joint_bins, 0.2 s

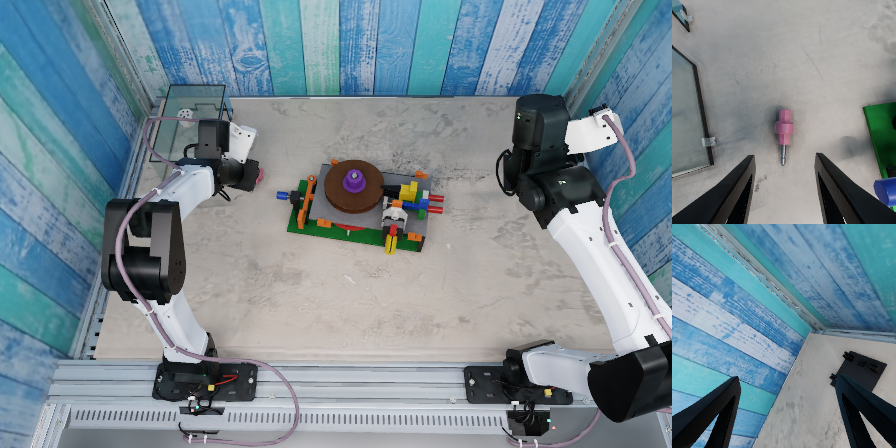R joints 16 70 71 -25 50 63, 365 -333 358, 78 -57 -26, -57 -47 -68, 68. L joints -3 102 65 -15 8 12, 454 259 89, 61 -17 -78, -29 -96 -2, 41. Camera -177 29 949, 49 2 -87, 2 -100 -2

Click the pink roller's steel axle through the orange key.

128 128 128 128 128 128 192 130 133 128 133 131 128 119
